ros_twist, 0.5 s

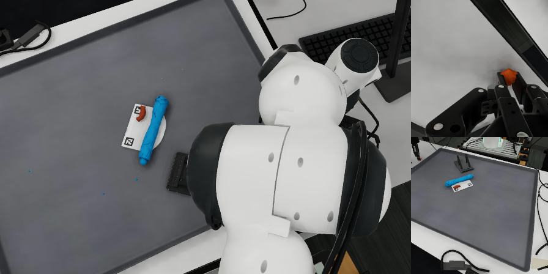R 459 -417 1, 13 -12 -98, 69 72 0, 17. Camera 153 27 1006, 31 -12 -94, -37 -93 0

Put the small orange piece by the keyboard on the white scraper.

twist: {linear: {x: 0.007, y: 0.044, z: 0.081}, angular: {x: 0.00, y: 0.00, z: 0.09}}
gripper: {position: 0.000}
